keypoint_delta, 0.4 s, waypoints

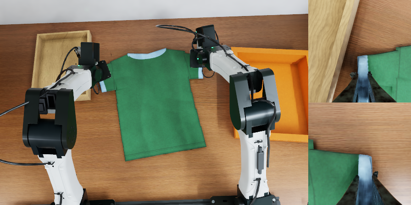R 166 885 535, 0 87 50, 100 0 1, 11. L -231 878 472, -9 86 50, 94 -10 34, 11. Camera 903, -2 93 37, 100 2 0

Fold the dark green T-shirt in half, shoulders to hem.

R520486467506498503483498504 L521493454469503492490497500
